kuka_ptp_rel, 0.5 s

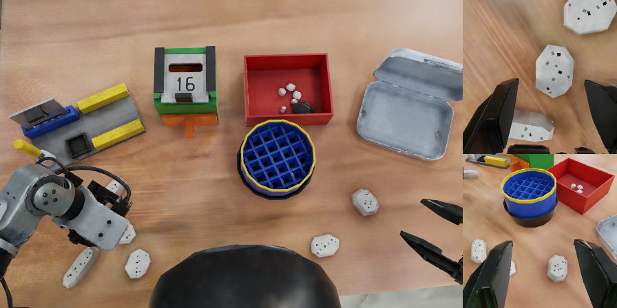R joints 45 -49 -44 -23 53 3 69, 147 -237 157, 59 70 -40, 73 -67 -9, 49. L joints -26 82 -31 -4 -5 -21 -78, 170 211 28, -23 -31 -92, -83 56 2, 56. Camera 113 16 689, 25 -1 -97, -4 -100 0

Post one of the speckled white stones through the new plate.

R: GRIP(50.4)
L: PTP_REL {A1 -0.97, A2 -3.07, A3 -3.22, A4 2.56, A5 3.36, A6 -0.63, A7 2.28}
L: GRIP(15.3)
